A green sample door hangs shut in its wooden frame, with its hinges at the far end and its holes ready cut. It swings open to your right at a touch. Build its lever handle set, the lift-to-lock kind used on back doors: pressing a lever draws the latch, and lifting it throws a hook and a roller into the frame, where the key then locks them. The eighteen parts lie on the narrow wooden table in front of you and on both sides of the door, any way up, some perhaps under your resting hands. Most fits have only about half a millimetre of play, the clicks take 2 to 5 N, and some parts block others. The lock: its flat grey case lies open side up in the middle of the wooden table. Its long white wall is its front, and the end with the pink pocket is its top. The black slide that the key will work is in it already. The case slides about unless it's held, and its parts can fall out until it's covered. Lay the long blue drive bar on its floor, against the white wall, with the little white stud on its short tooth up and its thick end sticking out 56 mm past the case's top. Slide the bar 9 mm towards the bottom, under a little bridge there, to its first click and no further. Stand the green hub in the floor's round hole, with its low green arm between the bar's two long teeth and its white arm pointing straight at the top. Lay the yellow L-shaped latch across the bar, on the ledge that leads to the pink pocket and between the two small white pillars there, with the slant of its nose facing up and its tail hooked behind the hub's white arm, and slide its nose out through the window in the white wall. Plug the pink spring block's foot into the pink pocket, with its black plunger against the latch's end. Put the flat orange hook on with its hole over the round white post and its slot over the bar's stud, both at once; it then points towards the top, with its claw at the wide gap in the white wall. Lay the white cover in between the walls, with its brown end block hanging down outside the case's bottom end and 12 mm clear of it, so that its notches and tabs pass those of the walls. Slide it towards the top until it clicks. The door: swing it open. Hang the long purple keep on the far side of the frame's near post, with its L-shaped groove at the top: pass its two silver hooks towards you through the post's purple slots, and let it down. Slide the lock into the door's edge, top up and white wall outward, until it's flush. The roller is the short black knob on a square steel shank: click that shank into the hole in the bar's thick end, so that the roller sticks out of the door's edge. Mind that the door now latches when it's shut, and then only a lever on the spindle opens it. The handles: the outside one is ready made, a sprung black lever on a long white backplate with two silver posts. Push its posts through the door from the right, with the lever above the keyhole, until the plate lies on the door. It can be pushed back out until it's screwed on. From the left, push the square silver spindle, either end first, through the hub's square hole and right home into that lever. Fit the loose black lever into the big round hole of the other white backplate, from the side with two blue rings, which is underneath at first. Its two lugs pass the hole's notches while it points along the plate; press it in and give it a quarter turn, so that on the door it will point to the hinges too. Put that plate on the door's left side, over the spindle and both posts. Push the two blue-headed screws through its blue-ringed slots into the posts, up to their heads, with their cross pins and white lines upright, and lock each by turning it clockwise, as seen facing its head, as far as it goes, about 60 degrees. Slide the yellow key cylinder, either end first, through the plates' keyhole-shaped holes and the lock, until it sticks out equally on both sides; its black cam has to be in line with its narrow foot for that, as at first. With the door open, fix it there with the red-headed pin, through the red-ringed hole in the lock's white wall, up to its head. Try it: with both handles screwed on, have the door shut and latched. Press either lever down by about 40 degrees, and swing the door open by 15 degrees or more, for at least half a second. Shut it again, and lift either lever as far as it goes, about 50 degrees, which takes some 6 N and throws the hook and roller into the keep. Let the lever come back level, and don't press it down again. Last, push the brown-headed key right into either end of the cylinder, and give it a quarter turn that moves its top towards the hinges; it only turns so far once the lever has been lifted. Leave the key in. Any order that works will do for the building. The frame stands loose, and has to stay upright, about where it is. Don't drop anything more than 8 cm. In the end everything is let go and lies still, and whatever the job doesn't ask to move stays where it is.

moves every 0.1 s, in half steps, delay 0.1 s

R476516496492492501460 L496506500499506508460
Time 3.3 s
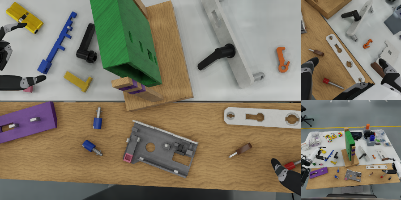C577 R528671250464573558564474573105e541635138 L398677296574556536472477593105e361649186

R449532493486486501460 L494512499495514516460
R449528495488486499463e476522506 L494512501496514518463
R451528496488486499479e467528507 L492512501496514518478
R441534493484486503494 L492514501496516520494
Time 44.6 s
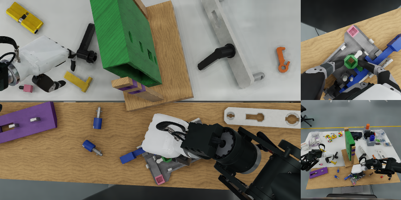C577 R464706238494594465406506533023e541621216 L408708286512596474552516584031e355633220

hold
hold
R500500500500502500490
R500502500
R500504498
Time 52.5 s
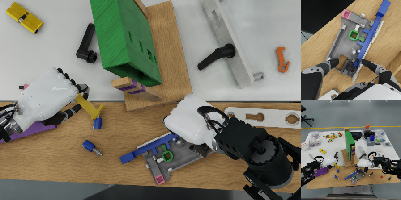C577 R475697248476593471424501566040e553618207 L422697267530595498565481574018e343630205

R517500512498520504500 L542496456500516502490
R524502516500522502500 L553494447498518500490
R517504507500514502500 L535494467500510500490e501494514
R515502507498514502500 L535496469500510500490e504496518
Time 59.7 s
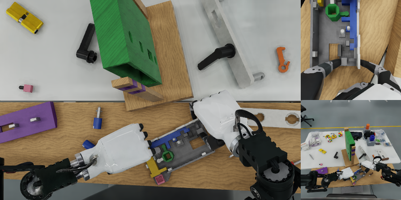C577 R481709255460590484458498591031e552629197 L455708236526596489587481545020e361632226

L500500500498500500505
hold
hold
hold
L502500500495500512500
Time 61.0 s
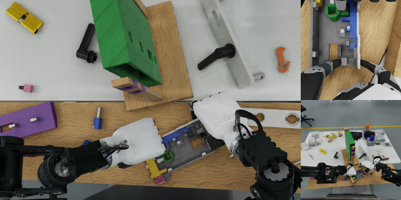C577 R481709255460590484458498591031e552629197 L456709237494597475589516542018e372628235

L500500502500500500488
L500500502500498500488
hold
hold
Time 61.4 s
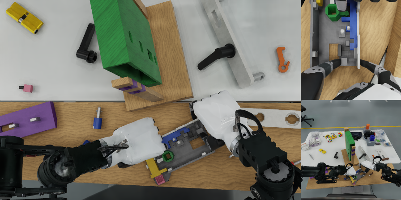C577 R481709255460590484458498591031e552629197 L456709237494597475589516542018e372628235

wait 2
L500500504
L499500506
L497500508
L497500510
L495500511
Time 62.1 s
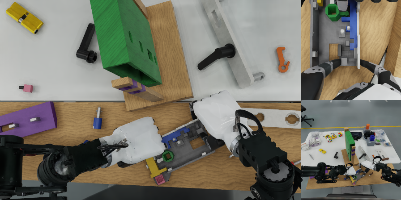C577 R481709255460590484458498591031e552629197 L455709237494596474589516542017e372627235

L495500511
L495500511
L497500510
L495500512
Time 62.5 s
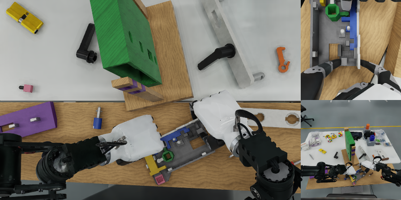C577 R481709255460590484459498591031e552629197 L455709238494596474589516542017e372627236

L495500512
L495500512
L495500509502498500490
L495500511
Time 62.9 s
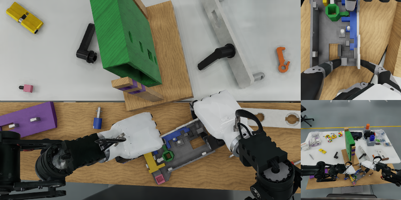C577 R481709255460590484459498591031e552629197 L454709240495597475589516543017e372627236

L495500509
L496502504
L498500504
L498500504
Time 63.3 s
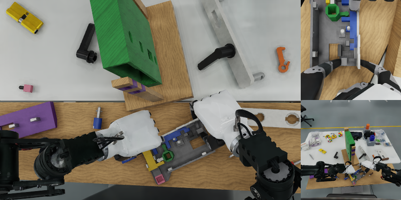C577 R481709255460590484459498591031e552629197 L454709241495597475589516543017e371626236

L498500504
L498500504
L498500504
hold
hold
L498500502
L500502502
L500502502500500500517
L500500502500500500517
L500500502500500500512
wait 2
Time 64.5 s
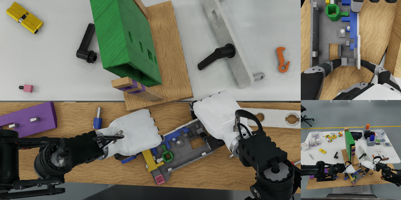C577 R481709255460590484458498591031e552629197 L454709241495597475589516543022e371626236

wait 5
L500498498
L500494498
L500488500
L500482500
L493458507500496500500
L485438511500494500500
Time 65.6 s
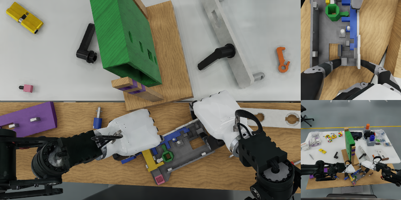C577 R481709255460590484458498591031e552629197 L453704241495596474588517544023e369624236

L464458523502486500509
L444486529502480500509
L434498530500476500506
L436498530498476498500
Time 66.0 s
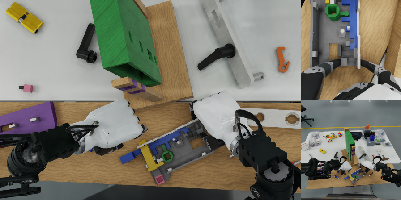C577 R481709255460590484458498591031e552629197 L444698248498597475582516555028e361620234

L436500530498478498500
L434500530498478500500e455494468
L461500516500486500500e472502476
L461502516500486500500
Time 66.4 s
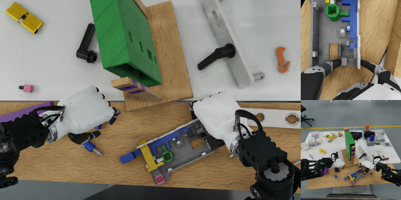C577 R481709255460590484458498591031e552629197 L432698254502597474573516566028e352617229

L448500523498480498500
L435500532498476500500
L459502518500486500500
L461500518500488500500
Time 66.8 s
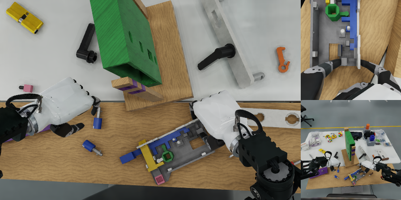C577 R481709255460590484458498591031e552629197 L422698259506596474564516575028e346615225

L446500523498482500500
L433500532500476500500
L459502518500486500500
L459502518500486500500
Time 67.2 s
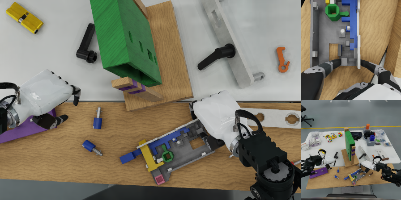C577 R481709255460590484458498591031e552629197 L412698265510596475554516582028e342612222

L448500525498480498500
L433500532498476500500
L459500518500486500500
L459502518500486500500e488500483
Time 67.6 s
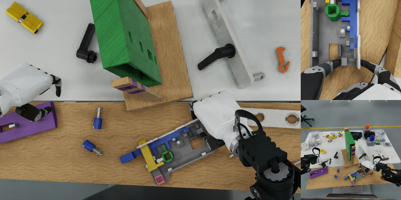C577 R481709255460590484458498591031e552629197 L402698270513596476543516589028e340610219

L448502525500482500500
L432502530498476500500
L461500516498486500500
L459500518500486500500
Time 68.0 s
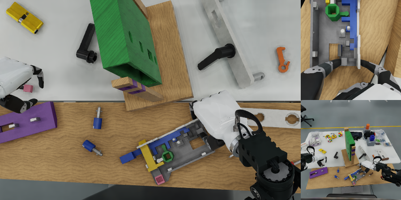C577 R481709255460590484458498591031e552629197 L392697276517596478532516593028e338609217

L450502523500482498500
L444502525500482500500
L458502520500486500500
L477514508500490500500
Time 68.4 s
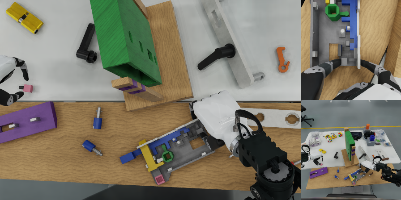C577 R481709255460590484458498591031e552629197 L383697281520596480521516597028e337609216

L488526499
L495528494498498500500
L496524496
L498518496500498500500
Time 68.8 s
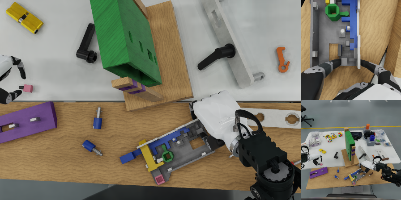C577 R481709255460590484458498591031e552629197 L381702281521596480518516597028e338611216

L498516496
L496518496
L496518496498498500500
L497516494
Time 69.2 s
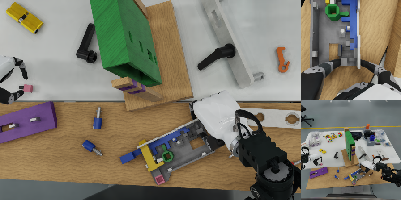C577 R481709255460590484458498591031e552629197 L380705281521596481517516597028e339612216

L500510496
L500506496
L500502496
L500502496
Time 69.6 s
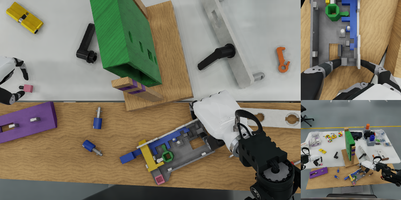C577 R481709255460590484458498591031e552629197 L380706281521596480516516597028e339613216

L500502496
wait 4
L502508498
L502516498500498500500
L502516496
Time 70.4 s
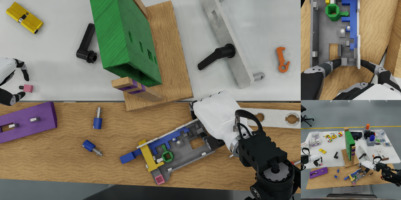C577 R481709255460590484458498591031e552629197 L380707281521596480516516597029e339614216

L502514496
L500514498500498502500
L500514498
L500512498
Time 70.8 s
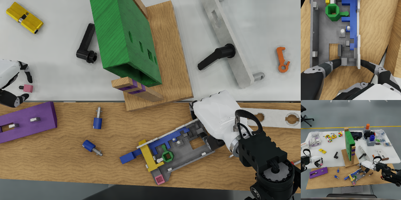C577 R481709255460590484458498591031e552629197 L381710280521596481515516597029e340615216

L500508498500498500485
L500506498500498500485
L498502500500498500478
L498502502500498500485
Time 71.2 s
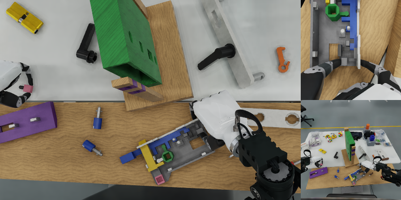C577 R481709255460590484458498591031e552629197 L381711279521596481515516598018e340616216

L498500502500498500488
L500500500500500500488
L500500500500500500488
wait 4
L504470498
L508438495500502500490
L531446485502512500490
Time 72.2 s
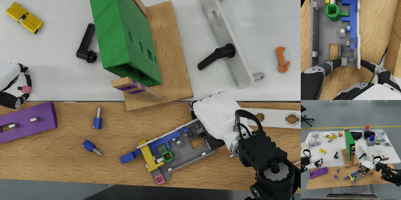C577 R481709255460590484458498591031e552629197 L381705278521596480515517597018e339614216

L552470471502520500490
L557482463500522500490
L555484463500520500490
L559488461500522500490
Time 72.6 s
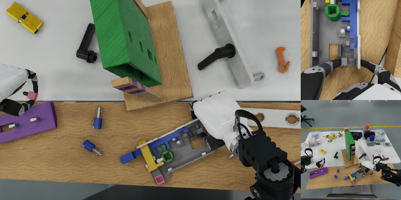C577 R481709255460590484458498591031e552629197 L392701271518596478528516594018e337611215

L561490460500522500490
L538492478500514498490
L536492477500514498490
L549490467502518500490
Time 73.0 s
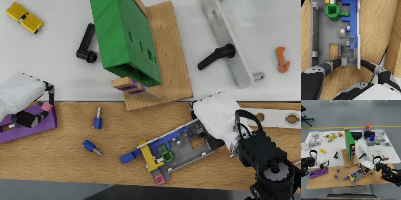C577 R481709255460590484458498591031e552629197 L401699265515596476540517590018e338611216

L563490460500522500490
L538494476500514500490
L538492476502514500490e506516499
L549490467500520500490e510520503
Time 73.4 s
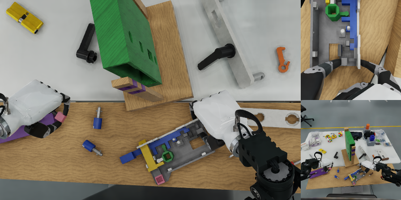C577 R481709255460590484458498591031e552629197 L410698258511596475551516585018e340613218

L564490458498522498490
L538492478500512498490
L538494476502514498490
L549494467502518500490
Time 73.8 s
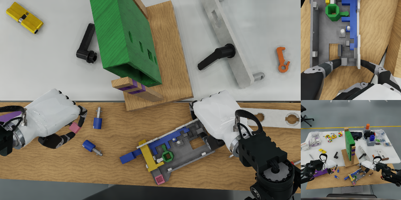C577 R481709255460590484458498591031e552629197 L419696252509596473560516578018e343617219

L564492458500522500490
L538494476500514498490
L538496476500512498490
L549498467500516500490
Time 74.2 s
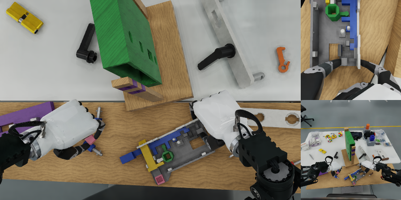C577 R481709255460590484458498591031e552629197 L429696245505596472569517571018e347620222

L564496458500522498490e537538511
L538496478502512500490e522530500
L538498476500510498490
L551502467500516500490
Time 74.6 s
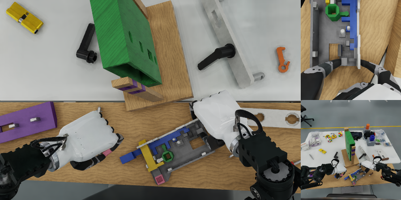C577 R481709255460590484458498591031e552629197 L438695239503596472576516563017e353626224

L563502460500520500490
L538500478500512500490
L536502479500510500490e528532493
L549506469502514500490e541542490
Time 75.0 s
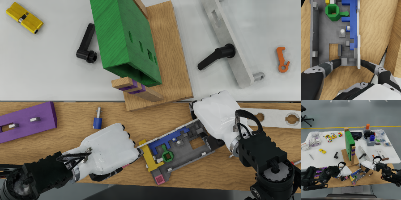C577 R481709255460590484458498591031e552629197 L448696232499596472582517554017e360631226

L562506458500516498490
L536504477500510500490
L528510481500508500490
L530516481500508500490e529526487
